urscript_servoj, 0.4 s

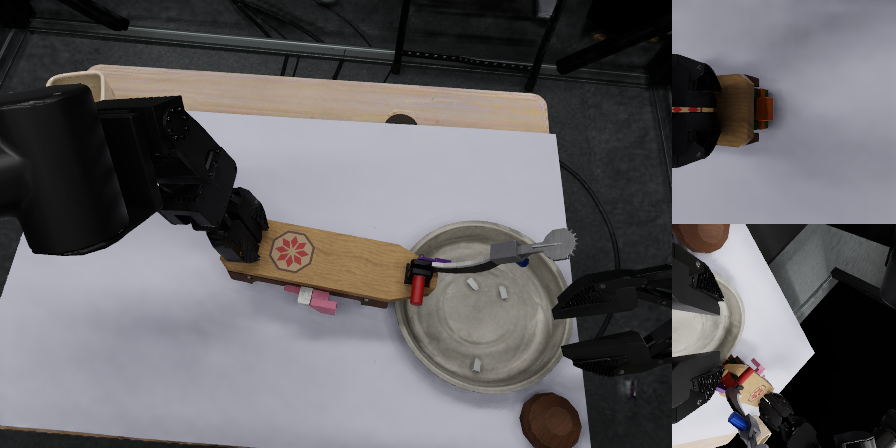R joints -90 -72 127 -78 -33 -75 44, 312 -228 156, -16 91 -38, 74 37 57, 37. L joints -106 55 -109 -119 -139 -45 50, 411 146 122, -4 -31 -95, 99 -13 0, 4. Camera 155 21 759, 41 3 -91, 7 -100 0
servoj([-1.5712, -1.2629, 2.2251, -1.3621, -0.5802, -1.3176, 0.7730]) # right
rq_move(140) # right
servoj([-1.8435, 0.9535, -1.9052, -2.0704, -2.4323, -0.7923, 0.8794]) # left
rq_move(241) # left

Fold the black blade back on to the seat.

servoj([-1.4669, -1.1429, 2.3831, -1.2742, -1.1866, -1.4193, 1.0673]) # right
rq_move(144) # right
servoj([-1.8393, 0.9525, -1.9103, -2.0704, -2.4350, -0.7959, 0.8760]) # left
rq_move(239) # left
